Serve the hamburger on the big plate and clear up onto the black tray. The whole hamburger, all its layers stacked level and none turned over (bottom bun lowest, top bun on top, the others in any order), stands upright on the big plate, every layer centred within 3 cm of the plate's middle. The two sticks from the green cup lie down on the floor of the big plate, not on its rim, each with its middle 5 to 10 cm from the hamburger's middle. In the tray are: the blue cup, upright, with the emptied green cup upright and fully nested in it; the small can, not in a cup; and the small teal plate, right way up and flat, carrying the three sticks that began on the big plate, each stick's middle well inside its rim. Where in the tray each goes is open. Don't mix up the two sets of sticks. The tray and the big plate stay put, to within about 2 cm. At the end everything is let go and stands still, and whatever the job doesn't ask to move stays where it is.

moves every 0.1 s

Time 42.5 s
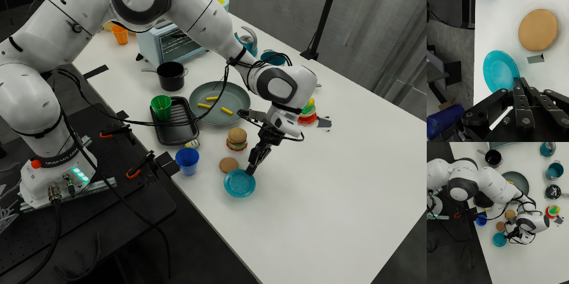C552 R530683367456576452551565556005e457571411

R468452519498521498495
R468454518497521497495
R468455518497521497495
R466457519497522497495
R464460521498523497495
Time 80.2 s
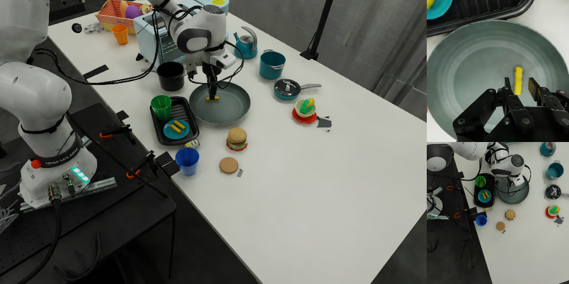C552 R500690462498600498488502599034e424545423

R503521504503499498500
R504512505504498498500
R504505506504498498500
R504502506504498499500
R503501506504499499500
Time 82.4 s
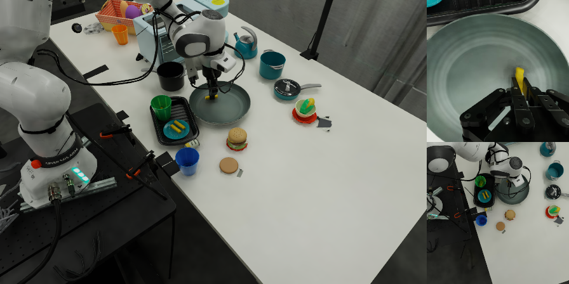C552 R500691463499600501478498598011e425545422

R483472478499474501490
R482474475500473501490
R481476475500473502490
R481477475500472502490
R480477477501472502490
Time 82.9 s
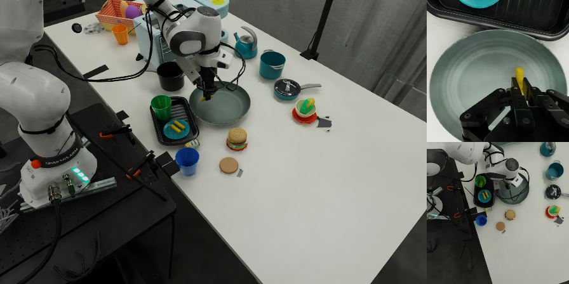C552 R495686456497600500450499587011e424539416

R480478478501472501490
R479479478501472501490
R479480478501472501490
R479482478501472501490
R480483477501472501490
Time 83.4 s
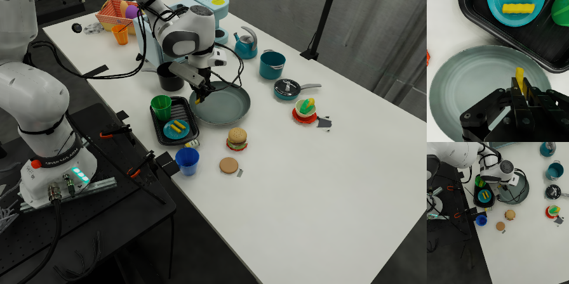C552 R489682448495600500421497561011e422532408

R480485477501472501490
R480486477501472501490
R480487477501472501490
R481488477501472501490
R481488477501472501490
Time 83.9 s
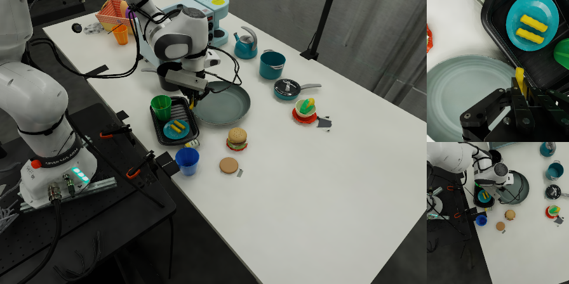C552 R482680441494600499405494530011e420528401

R481489477501472501490
R481490477501472501490
R482492477501472501490
R482494477501472501490
R482496477501472501490
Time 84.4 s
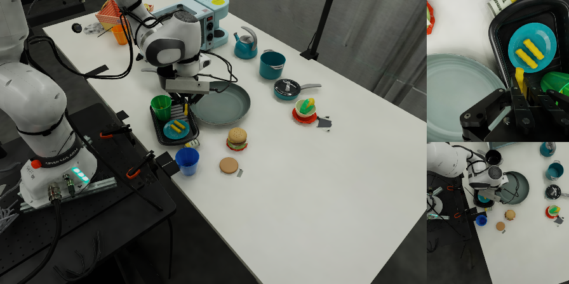C552 R476680433492600497400492495011e419525396

R482498478501472501490
R483499478501472500490
R483499478501472500490
R483499478501472500490
R483499478501472501490
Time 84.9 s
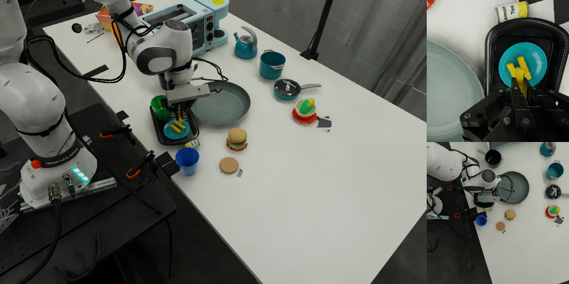C552 R469683425492600495409491460011e418524394

R482499478501472501490
R483499478502473501490
R487497484501480500490
R489498486501483500490
R491499489501485500490
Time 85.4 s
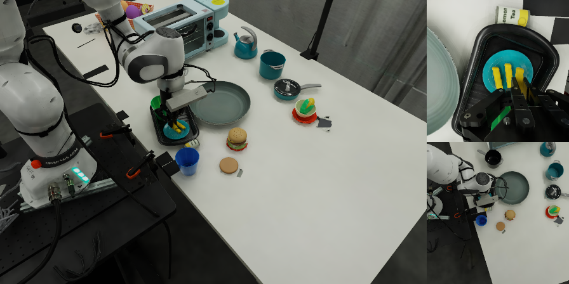C552 R464685419492599493424490436011e418523392

R492501490501486500490
R493501490501488500490
R496503493501491500490
R499504496500494500490
R502506498500497500490
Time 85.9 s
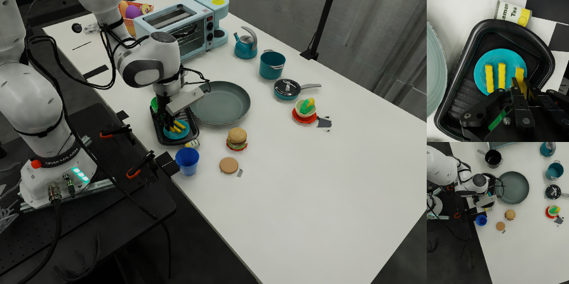C552 R461687417493600494432490427011e418523391

R503508499
R503508499
R503505500
R504503501
R505501501
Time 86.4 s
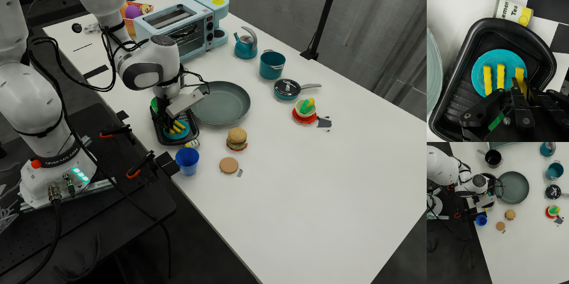C552 R461689416493600493433490426011e420524393

R505500502
R505500502
R504500502
R503500501
hold
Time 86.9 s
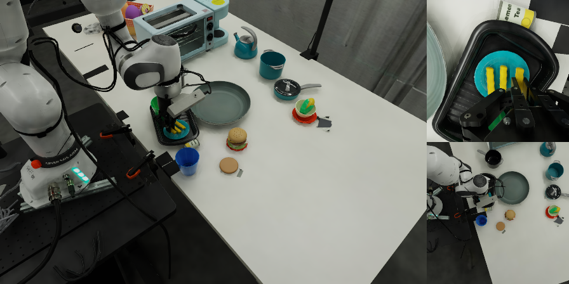C552 R462689416493600494433491426011e420524393

hold
hold
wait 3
R499505500
R500510501
R500510501
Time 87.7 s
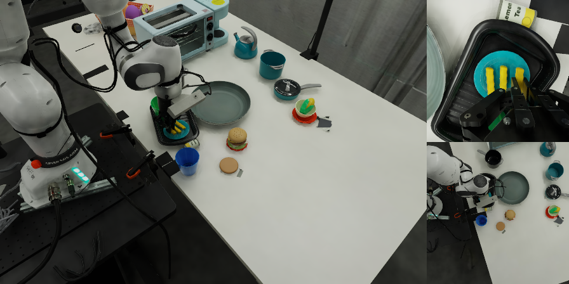C552 R462690416492599493433490427011e421525394

R502508501
R503505501500499499514
R503503501500499498508
R503501501501499498508
R502501501
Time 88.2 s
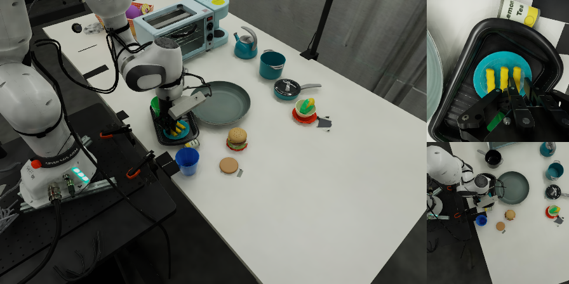C552 R462692417492599493433490426019e423526395

hold
hold
hold
R499500498
R499499498
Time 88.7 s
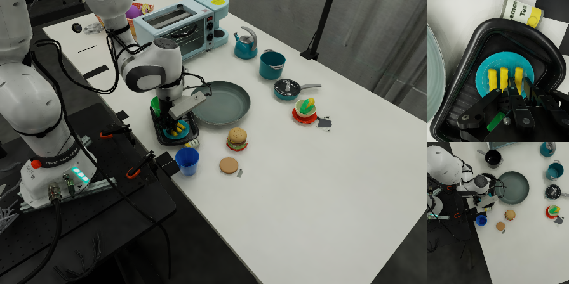C552 R463692417493600494434491426019e423526395

R499499498
R497489499501500501540
R496479499502500503540
R497470504507499508540
R497462508511499514540
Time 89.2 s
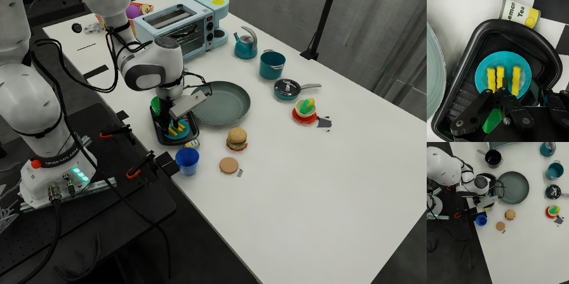C552 R462690417490599496434491425046e422525393

R499459512515498518540
R501459515517498520537
R501461517518497521527
R500464519519497521517
R499466520519497522507
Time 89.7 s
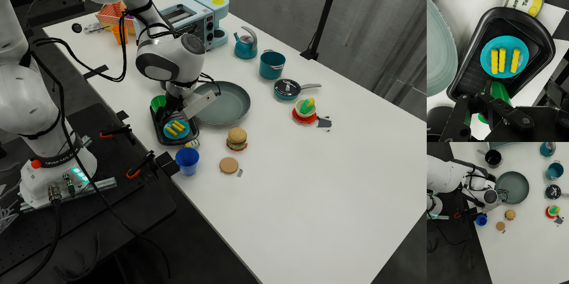C552 R462677420467593515438491422088e419521383

R499467520519497522500
R499470519518496522500
R500474518518496522500
R501483519518497522500
R501491520518497523500
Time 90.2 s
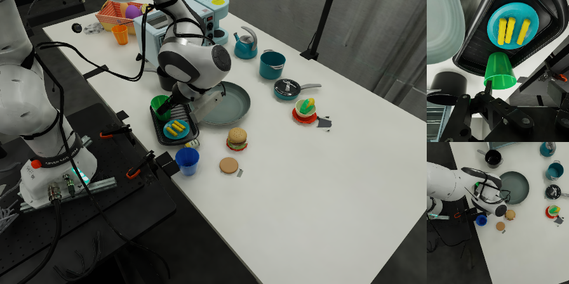C552 R460668425445577533443494418088e425523382

R502497520518497523500
R503501519517497522500
R504502516513497517500
R505501514512497515500
R504498515511497514500e537527497
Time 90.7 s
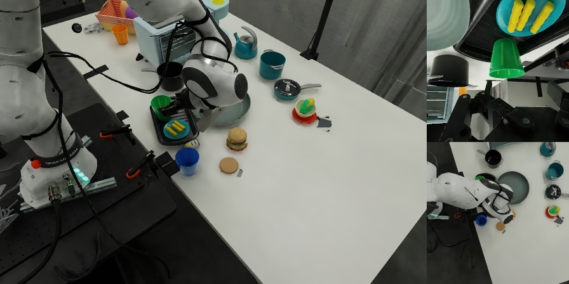C552 R460669430430557543446497416088e439532384

R503495515511497515500e536527493
R503494513510498513500
R503495509509498512500
R502495508509497512500
R502495507506497509500
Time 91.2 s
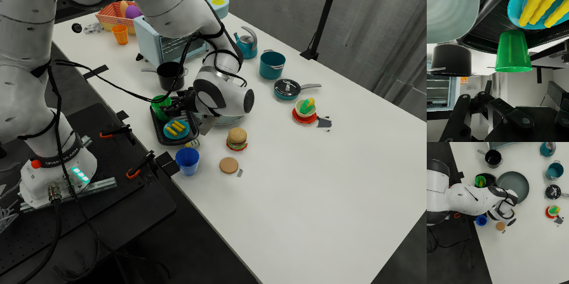C552 R460669433424544548447500415088e448539382

R502495506504498507500e514513495
R502494505503498505500e509508496
R501493503502498504500
R501493500501498503500
R500493499500498503500
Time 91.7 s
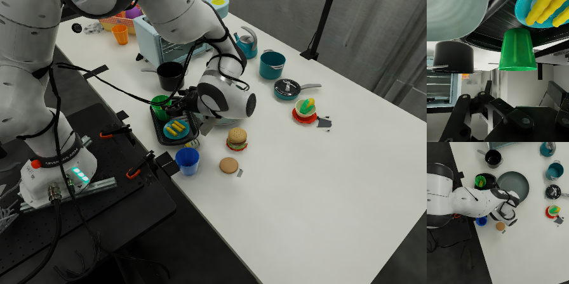C552 R461669435423540549447501415088e451541381

R500494499500498503500
R499497498499498502500
R500499498
hold
hold
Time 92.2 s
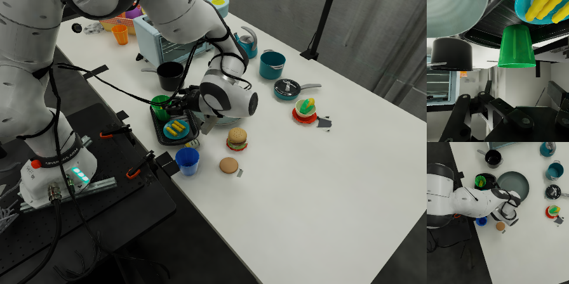C552 R461667435421538548449501414088e451542381

hold
hold
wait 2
R493506503
R487512506
R480519511
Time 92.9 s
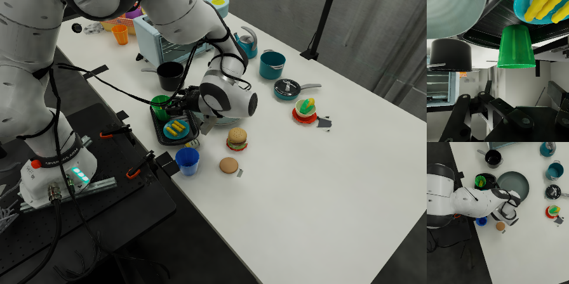C552 R460668435421538547449500414088e452542381

R475524515e506506499
R475526516e506506497
R477524516
R481520512499503498500
R485517510499503498500
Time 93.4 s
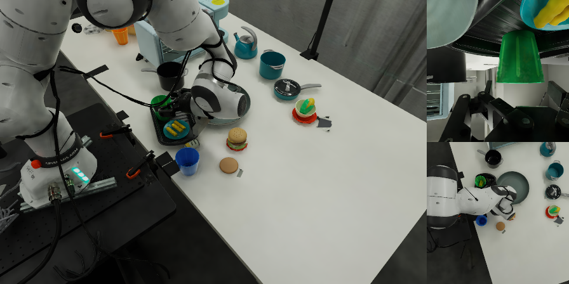C552 R452675440419537545451499413088e454545381

R487515509500503498500e505503489
R487513508500503498500e506503486
R490510505500503498500
R493508500500503498500
R496506498
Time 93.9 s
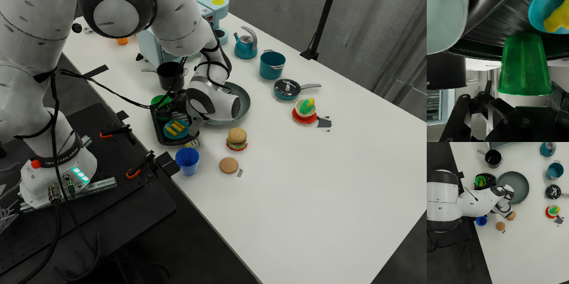C552 R449678443420537547449499414088e456547379

R497505498
R496505498
R496505499
R496504499499500498460
R497501499499500499460
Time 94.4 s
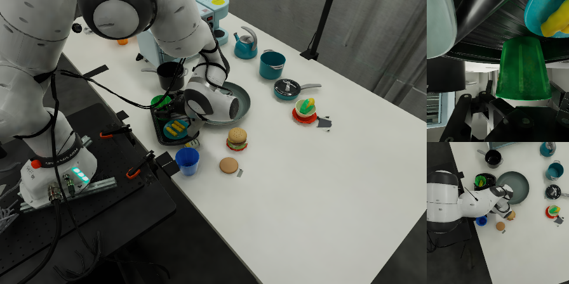C552 R448680443421538548448499414082e456547378

R499500499500500499460
R500499499500500499460
R501499498500500499460
R501499498500500499460
hold
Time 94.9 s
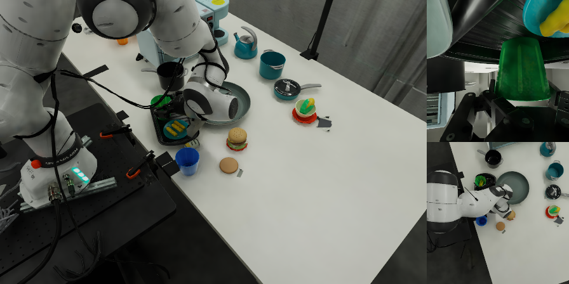C552 R448680442421539548448499415078e456547378

hold
hold
hold
R499489499
R498479498
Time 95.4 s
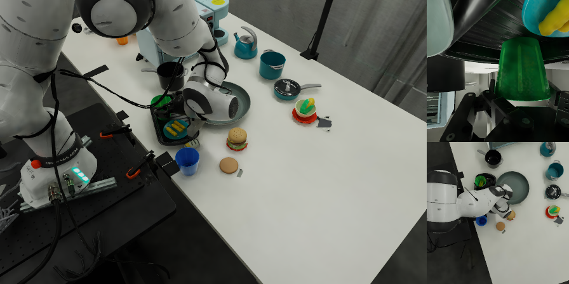C552 R448679442421540547448500415078e455546377

R503469502498505503490
R507462506495509506490e482478486
R513464512492516509490e485481485
R517469515489520512490
R518475516488523513490
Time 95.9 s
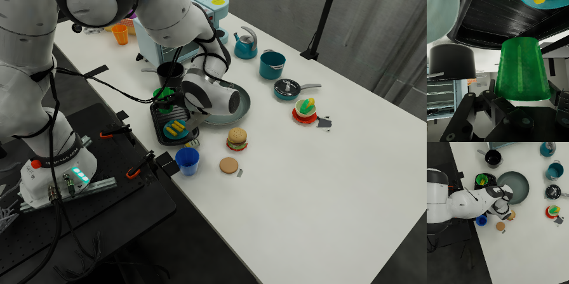C552 R453670444427540555437490423078e450540374

R518479517488524514490
R518481518487524514490
R519482518487524514490
R520483517486524513490
R520483517486524513490
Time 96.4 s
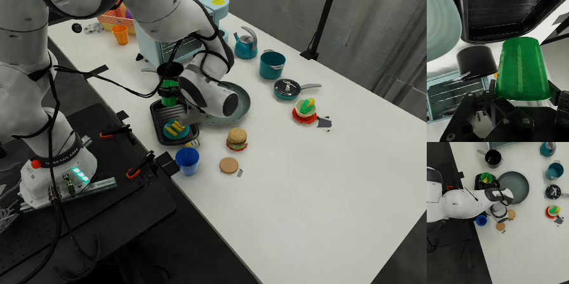C552 R459665449437538568422471444078e447536373

R521483516486524513490
R521483516486524513490
R521484517486524513490
R520485518486524513490
R520486518486524513490
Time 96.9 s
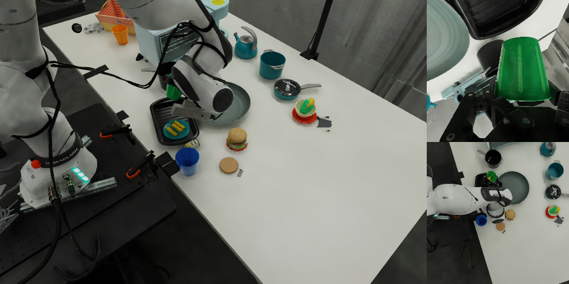C552 R468660454455543578416451478078e439530374

R520488518486524513490
R520489519486524513490
R520490520486524513490
R520490520487524513490
R520490520487524513490
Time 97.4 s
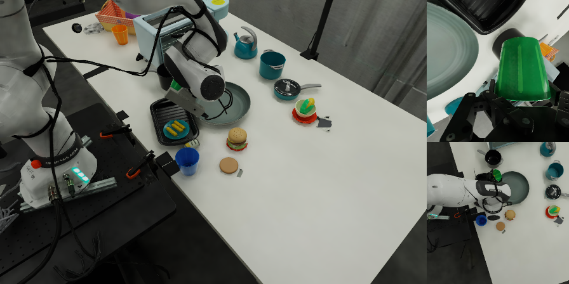C552 R476658458472551581422439512078e432526377

R520490520487524513490
R520491520487524514490
R520493521487524514490
R520495521488524514490
R521501522488524513490
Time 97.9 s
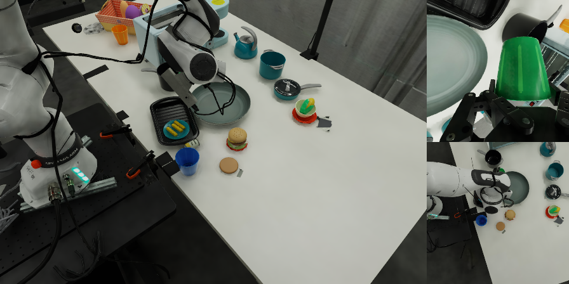C552 R483657462487563577439434543078e427524380

R522506523489525513490
R523511524489525513490
R523516525490525514490
R523520526490525514490
R524524527490526514490
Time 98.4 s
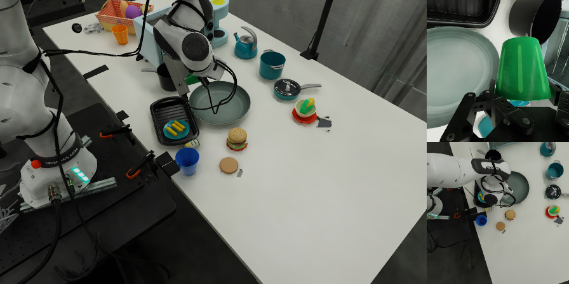C552 R490661465500574567463438569078e427525384

R524526527490526514490
R523527528490525514490
R523528527490525514490
R524529526490525514490
R524530524491524516490
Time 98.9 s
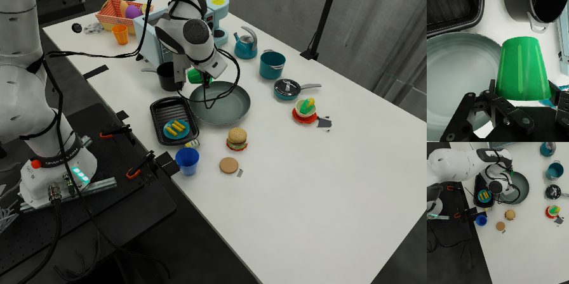C552 R496668470506584554495446584078e433530390

R524531522492523518490
R521530518497517522490
R518529514502511525490
R514527511506507528490
R514526507508504530490
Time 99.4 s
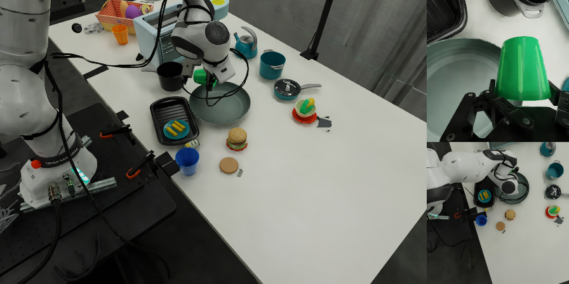C552 R500675472493585552521450584078e440536394

R513525507510503530490
R512525508510502530490
R511525509510502531490
R511525509510501531490
R511523509510501531490
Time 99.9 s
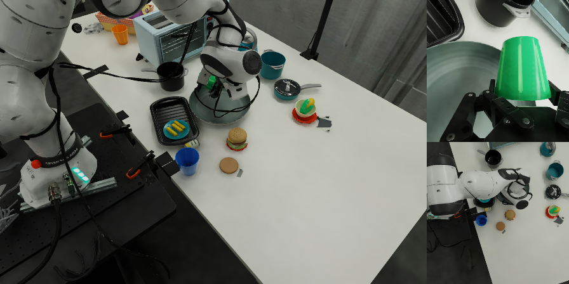C552 R503680471467571562539450577078e453548391

R511522508510501531490
R511519507509500529490
R510517507509500528490
R509514506507500526490
R508512506507499525490
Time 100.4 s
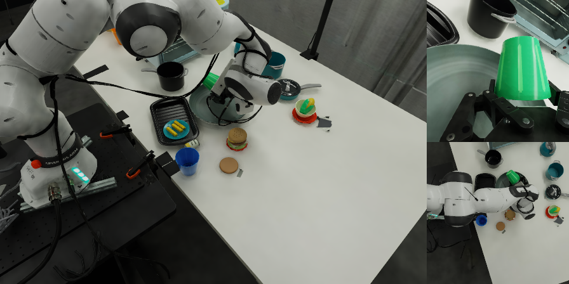C552 R505683471449549571555455571078e465564387

R507509505506499523490
R507506504506499523490
R507502504506499523490
R506499503506499523490
R506497503506499522490
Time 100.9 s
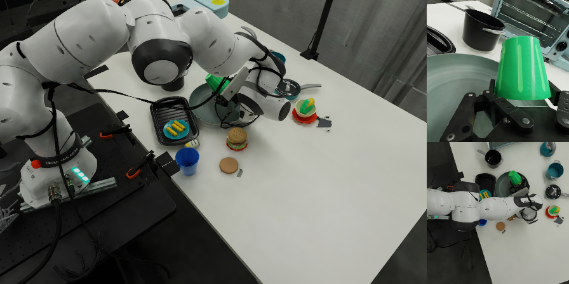C552 R507682471440530574564463567078e470578384

R505497503506499521490
R504499504504499516490
R503502504502499511490
R501504504501499508490
R499503504500498507490
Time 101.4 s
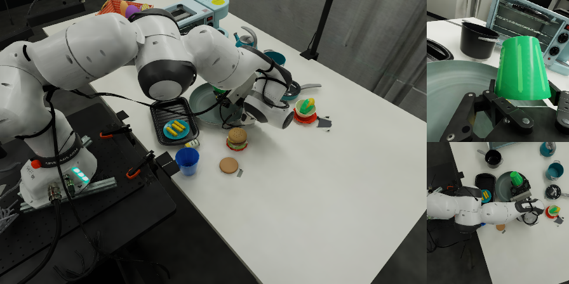C552 R509681471437520575568467566078e472586383

R498503504500498506490
R498503503500498506490
R498505502499499504490
R499505501
R499503501
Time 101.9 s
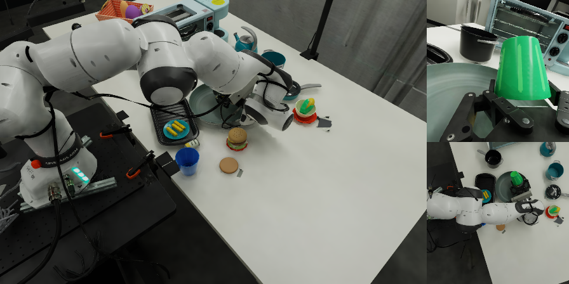C552 R508681472436516575569470566078e472590383

hold
hold
hold
hold
hold
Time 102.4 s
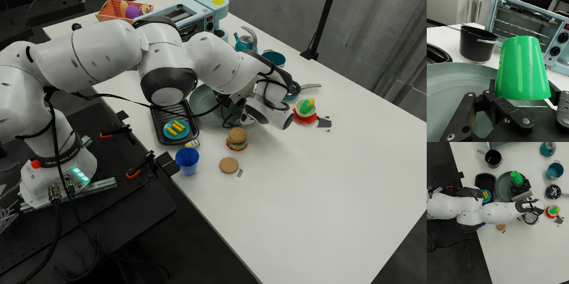C552 R508681473435517574569471567078e472589383

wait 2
R495492499
R491484499498500500490
R488480490491503498490
R486479480483505497490
R485481470476508496490
R484483462473509495490
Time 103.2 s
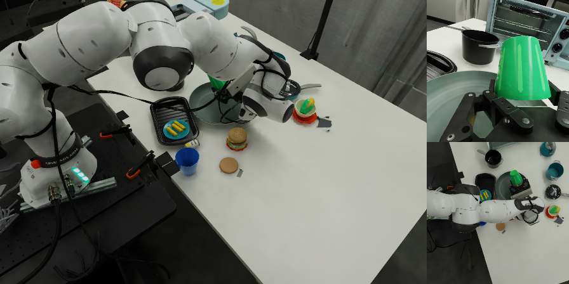C552 R507677470437524574570477568078e471579383

R482485459471509494490
R480488458470509494490
R479489458470509494490
R479490459470509494490
R479490459470509494490
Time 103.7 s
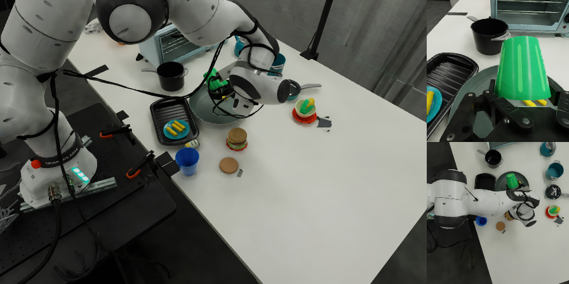C552 R504672456446554565576498565078e459552384

R480490458470509494490
R481489459471509493490
R482489459472509493490
R483488459472509493490
R483488459472509494490
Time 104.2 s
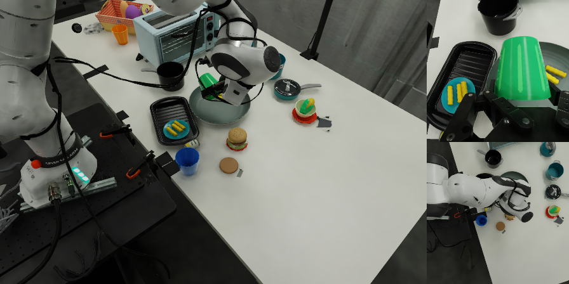C552 R500669444454575547581514557078e446538386

R484488460472509494490
R484488460473509493490
R485489461474509493490
R485489461474509493490
R486488462474509493490
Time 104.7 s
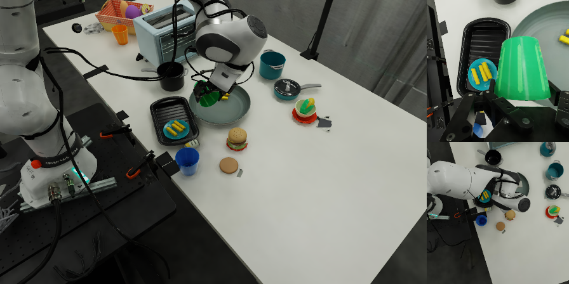C552 R495665429463591518588528540078e433528387

R486488462474509493490
R487488463475509493490
R487489464475509493490
R487489464476508493490
R486489464475508494490
